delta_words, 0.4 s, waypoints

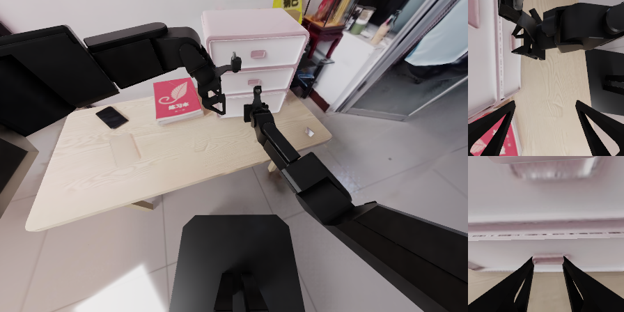R 85 420 508, -15 38 91, 99 0 16, 46. L -43 299 388, 36 93 7, 17 1 -98, 98. Base. Camera 482, 1 87 50, 100 -1 0

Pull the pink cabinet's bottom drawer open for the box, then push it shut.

R left 3 up 2 away 4 tipaway 0 open 29 L ccw 1 open 1 B500500501
